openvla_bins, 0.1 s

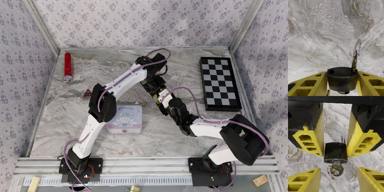R 101 11 981, -34 -52 78, 81 -59 -4, 42. L 77 -16 1001, 33 50 80, 82 -57 1, 31. Camera 952, -1 -51 -86

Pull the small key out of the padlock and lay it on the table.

127 126 129 129 128 128 115 128 128 128 128 128 128 0
